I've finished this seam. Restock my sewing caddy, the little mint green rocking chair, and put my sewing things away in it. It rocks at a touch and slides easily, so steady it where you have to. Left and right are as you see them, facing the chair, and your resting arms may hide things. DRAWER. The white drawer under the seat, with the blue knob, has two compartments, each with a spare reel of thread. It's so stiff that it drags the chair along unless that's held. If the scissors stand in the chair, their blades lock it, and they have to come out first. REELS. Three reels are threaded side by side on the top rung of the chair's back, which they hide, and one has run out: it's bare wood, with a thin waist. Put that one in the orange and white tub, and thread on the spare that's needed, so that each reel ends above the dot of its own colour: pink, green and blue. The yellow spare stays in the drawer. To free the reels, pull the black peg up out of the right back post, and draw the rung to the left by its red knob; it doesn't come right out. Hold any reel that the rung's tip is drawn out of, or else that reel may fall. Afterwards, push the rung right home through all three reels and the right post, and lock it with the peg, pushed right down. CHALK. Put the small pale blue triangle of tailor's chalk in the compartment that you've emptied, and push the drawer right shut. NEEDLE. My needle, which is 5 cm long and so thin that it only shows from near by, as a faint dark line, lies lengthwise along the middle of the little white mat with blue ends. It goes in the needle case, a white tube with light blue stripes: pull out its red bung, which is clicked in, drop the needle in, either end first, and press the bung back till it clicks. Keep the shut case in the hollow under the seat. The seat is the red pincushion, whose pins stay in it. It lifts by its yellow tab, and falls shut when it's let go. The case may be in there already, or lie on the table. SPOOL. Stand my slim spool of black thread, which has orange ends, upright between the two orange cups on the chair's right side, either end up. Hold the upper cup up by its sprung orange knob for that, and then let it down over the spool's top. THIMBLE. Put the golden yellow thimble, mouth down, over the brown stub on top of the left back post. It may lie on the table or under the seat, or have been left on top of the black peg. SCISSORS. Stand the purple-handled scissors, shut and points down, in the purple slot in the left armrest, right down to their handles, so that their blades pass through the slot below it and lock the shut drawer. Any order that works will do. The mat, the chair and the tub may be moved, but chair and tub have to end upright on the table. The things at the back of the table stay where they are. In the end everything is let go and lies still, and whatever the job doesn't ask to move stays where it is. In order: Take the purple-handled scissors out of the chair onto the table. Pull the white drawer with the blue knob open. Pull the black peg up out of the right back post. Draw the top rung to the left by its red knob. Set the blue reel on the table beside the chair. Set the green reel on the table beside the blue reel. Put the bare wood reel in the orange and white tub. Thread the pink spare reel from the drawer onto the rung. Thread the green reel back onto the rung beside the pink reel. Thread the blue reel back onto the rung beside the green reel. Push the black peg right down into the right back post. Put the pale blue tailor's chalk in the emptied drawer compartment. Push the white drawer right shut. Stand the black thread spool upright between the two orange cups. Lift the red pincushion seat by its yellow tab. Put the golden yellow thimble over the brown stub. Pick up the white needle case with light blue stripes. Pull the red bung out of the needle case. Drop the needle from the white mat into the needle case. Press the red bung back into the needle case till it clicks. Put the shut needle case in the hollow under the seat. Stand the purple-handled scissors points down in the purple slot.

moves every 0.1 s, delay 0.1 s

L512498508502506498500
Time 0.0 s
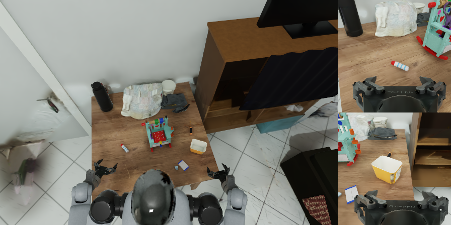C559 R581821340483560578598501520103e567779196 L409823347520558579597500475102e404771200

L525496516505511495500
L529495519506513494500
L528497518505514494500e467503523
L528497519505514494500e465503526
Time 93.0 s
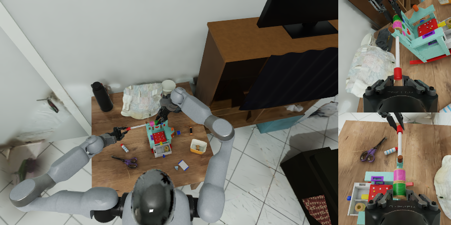C559 R483800407451586486474500596030e573718349 L436801396546559567523565427019e349730275

L507499502
L508499502
L507499502
L506499501
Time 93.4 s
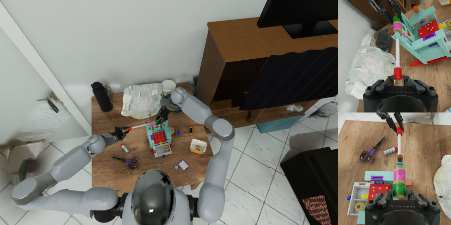C559 R483800407451586487474500597030e574718349 L438801396545559567524564427019e350731277

R498500498 L507499500
L507499500
L508499501
L509499501
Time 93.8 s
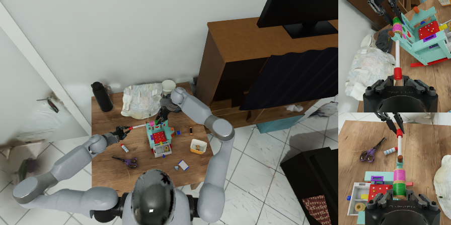C559 R483799407451586487474500597030e573718349 L440801397545559567524565427019e350733278

L509499501
L508499501
L508499501
L506499501
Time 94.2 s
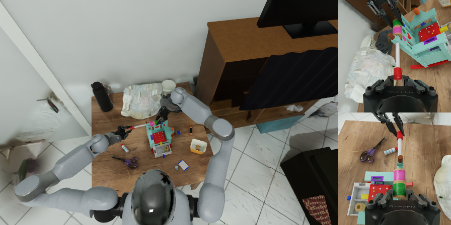C559 R483799407451586487474500597030e573718349 L442801398545559567524565427019e350734280

L504499500
L502499499
L502499499
L502499499
L502499499
L502499500
L502499500
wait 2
R501500500500500500516
R501500500500500500516
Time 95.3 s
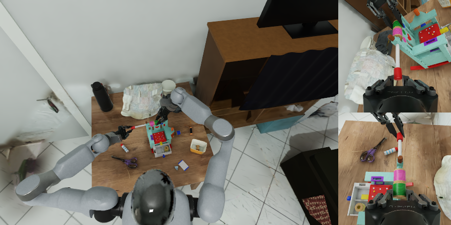C559 R483799407451586487474500596030e573717349 L443801398545559567523565427019e350735281

R500500500500501500514
R501500502
R501500502
R501499502
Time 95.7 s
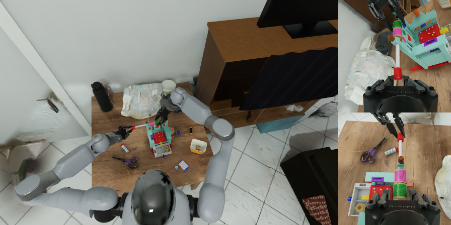C559 R483800406451586486474500597044e574717348 L444801398546559567523565427019e350735281

hold
R510486504
R520472506
R528472508
R530480507501500501500
R531487505
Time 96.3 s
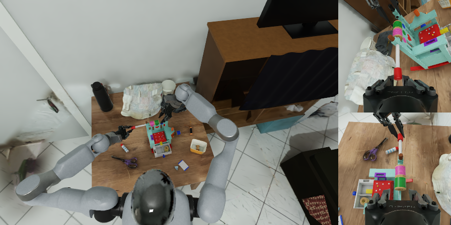C559 R491792408451586486474500597044e578714346 L444801398546559567523565427019e350735281

R531488506
R529493505500499499500
R528499505
R524507504
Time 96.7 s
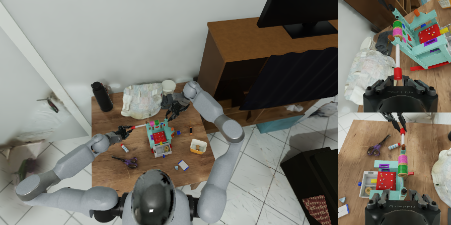C559 R502788409451586485473501596044e583713344 L444801398546559567523565427019e350735281

R522512504
R518521501
R516527501
R514532501
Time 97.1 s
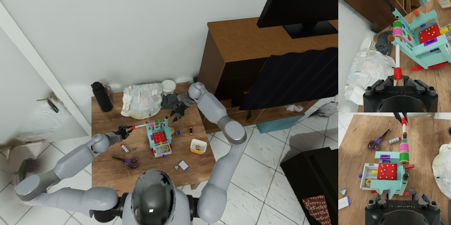C559 R510794411451586486473500596044e586715343 L444801398546559567523565427019e350735281

R514533501e502510501
R514533501e501510501
R514533501
R513533501500500500500
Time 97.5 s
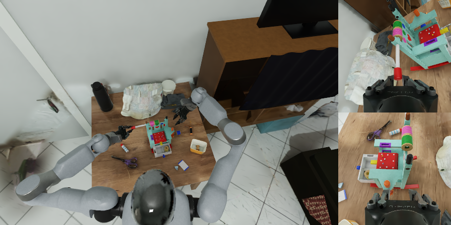C559 R515806411451586486473500596044e587720343 L444801398546559567523565427019e350735281

R513533501
R514533502
R513533501
R513534501500499499500
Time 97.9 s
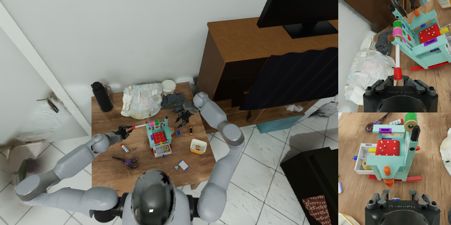C559 R520819412451586486472500596044e587726344 L444801398546559567523565427019e350735281

R512533501
R511531502
R510526501
R508521501
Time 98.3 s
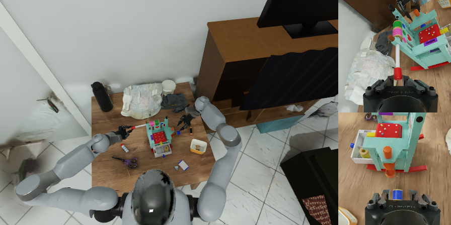C559 R524831412451586485471500596044e586733345 L444801398546559567523565427019e350735281

R505512501
R504510501
R504510501
R504511500
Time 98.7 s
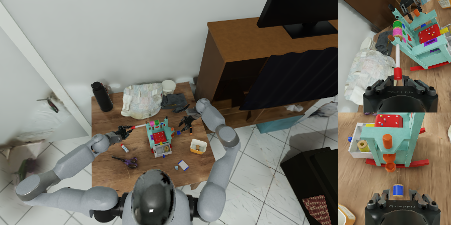C559 R526836413451586485471500596044e585736345 L444801398546559567523565427019e350735281

R504509500
R503508501
R503507500
R502507500
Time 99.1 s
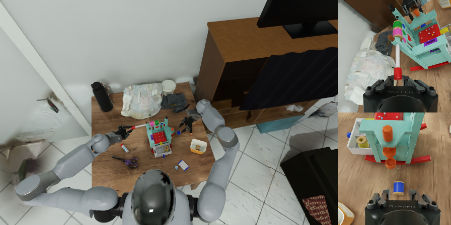C559 R528839413451586485472500596044e584738345 L444801398546559567523565427019e350735281

R502507500
R502506500
R502504500
R501502501
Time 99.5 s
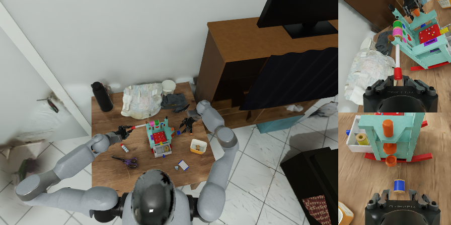C559 R528841413451586485472500596044e584739345 L444801398546559567523565427019e350735281

hold
hold
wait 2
R496507498
R493512497
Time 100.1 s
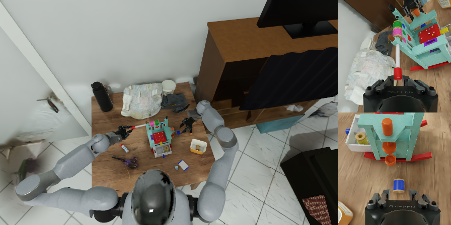C559 R528842413451586486472500596044e583740345 L444801398546559567523565427019e350735281

R492514496
R496508498
R498506499
R497507500
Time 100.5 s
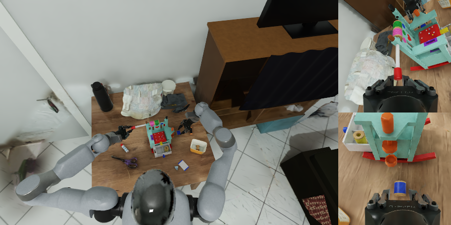C559 R526846412451586485471500596044e582742345 L444801398546559567523565427019e350735281

R496508499
R497506499
R498505500
R498506500
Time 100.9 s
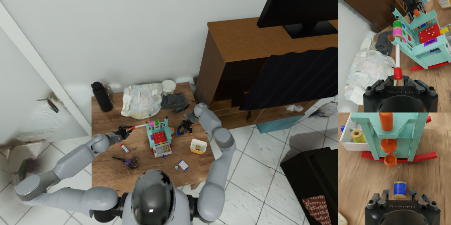C559 R525849411451586485471500596044e581743346 L444801398546559567523565427019e350735281

R497506499
R498503499501500500460
R499501500501500500460
R500500499500500500467
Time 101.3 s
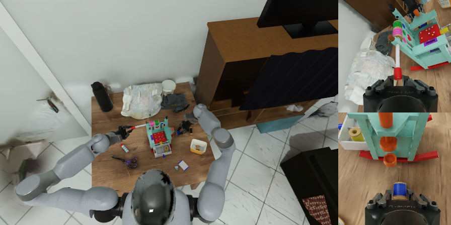C559 R524850411451586486471500596032e581744346 L444801398546559567523565427019e350735281

R500499500500500500472
R500499501500500500472
R500500501500500500472
R501481497
R501463493
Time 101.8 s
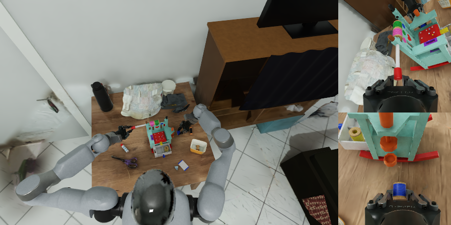C559 R524850411452586486471500596030e582742345 L444801398546559567523565427019e350735281

R503453484
R504454473
R505456466
R506456466e540478471
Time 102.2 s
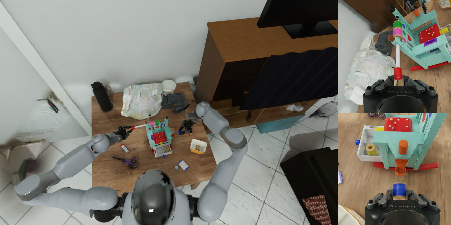C559 R526833403452586486472500596030e594731339 L444801398546559567523565427019e350735281

R503457468500500501490e535483471
R499456471
R493458478
R488460484
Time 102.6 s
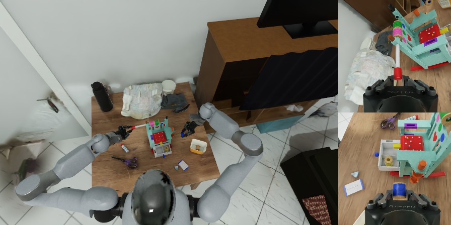C559 R529817391451586486473500596030e606723330 L444801398546559567523565427019e350735281

R485467492
R485474497
R482478502
R479479504
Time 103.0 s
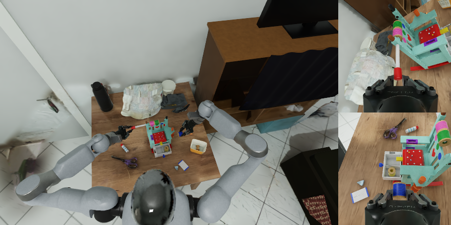C559 R524805388451586486473500596030e608718328 L444801398546559567523565427019e350735281

R477479509501501501490
R476480512
R474481515
R472481515
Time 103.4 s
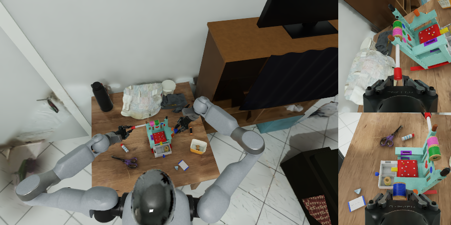C559 R515798391451586487473500596030e603715331 L444801398546559567523565427019e350735281

R473482516
R473481516
R473481516
R473481516
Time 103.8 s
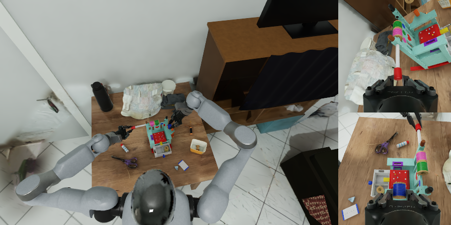C559 R504792396451586487473500596030e595713337 L444801398546559567523565427019e350735281

R483488510
R486490511
R486491512
R483490512500501500490
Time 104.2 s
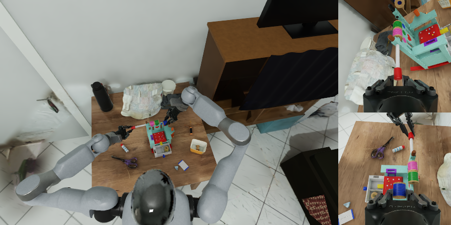C559 R498788400451586487473500596030e589711341 L444801398546559567523565427019e350735281

R490494507
R495497509
R496498511
R495499510
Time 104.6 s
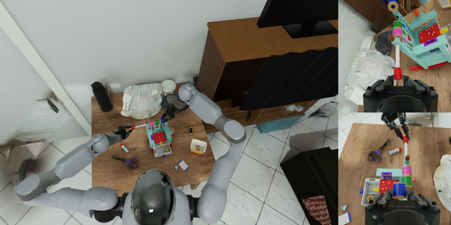C559 R494786404451586487474500597030e583711343 L444801398546559567523565427019e350735281

R496500508
R497500507
R497500507e491495503
R497500506e491494502
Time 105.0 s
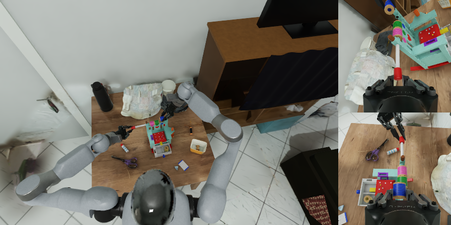C559 R493786407451586487474500597030e580711345 L444801398546559567523565427019e350735281

R499500508
R499499507
R499499503
hold
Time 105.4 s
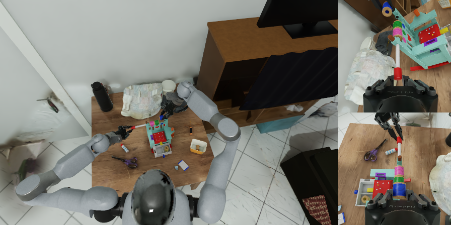C559 R492786409451586487474499597030e577710346 L444801398546559567523565427019e350735281

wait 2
R499504500
R500507500
R500513501
R500517501
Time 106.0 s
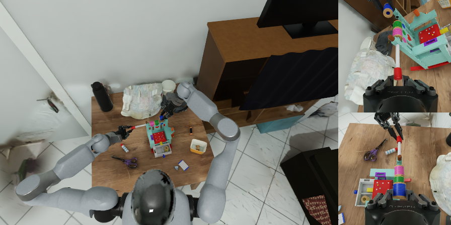C559 R491788409451586487474500597030e577711346 L444801398546559567523565427019e350735281

R500519500
R500516500
R500513499
R500508499
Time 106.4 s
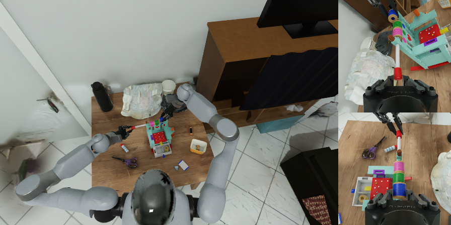C559 R492793410450586487474500597030e577713346 L444801398546559567523565427019e350735281

R500506499
R500506500
R500508500
R500508500
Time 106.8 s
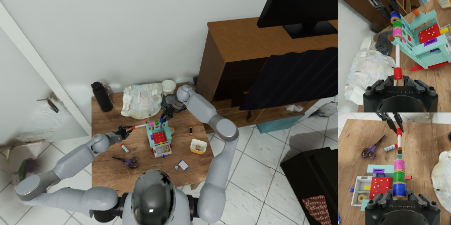C559 R492796409451586487474500597030e577715347 L444801398546559567523565427019e350735281

R500507500
R500506500
R500505500
R500503500
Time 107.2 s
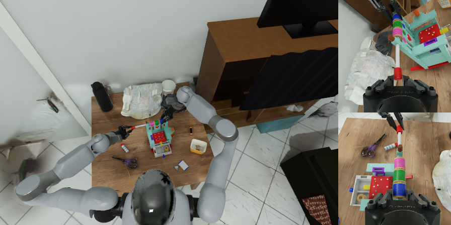C559 R492799409451586487474500597030e577716347 L444801398546559567523565427019e350735281

hold
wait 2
L502500500
L504500501
L506500502
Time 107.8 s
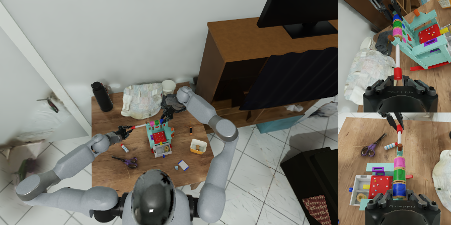C559 R492799409451586487474500597030e577716347 L444801398546559567523565427019e350735281

L507499502
L507499502
L506499501
L506499501
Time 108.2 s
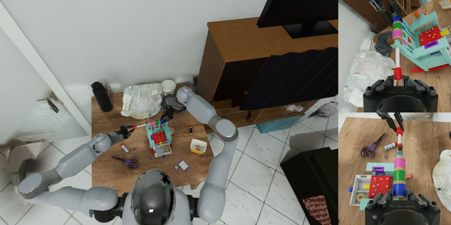C559 R492799409451586487474500597030e577716347 L446801399546559567523564427019e351737284

L507499502
L507499502
L507499502
L505499501
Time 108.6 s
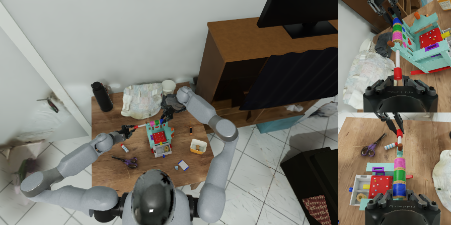C559 R492799409451586487474500597030e577716347 L449801399546559567523565427019e351739286

L505499501
L506499501
L507499502
L506499502
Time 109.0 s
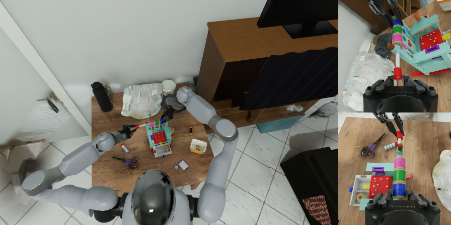C559 R492799409451586487474500597030e577716347 L450801400546559567523565427019e352740287

Re497495500 L506499502
Re497495500 L506499502
L507499502
L507499502
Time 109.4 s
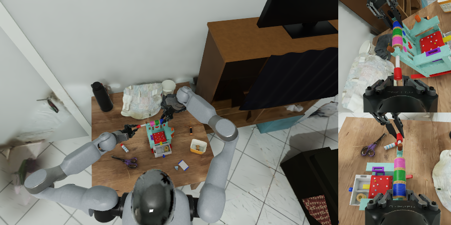C559 R492799409451586487474499597030e577715347 L453801400546559567523565427019e352742290

L507499502
L506499502
L505499501
L503499501
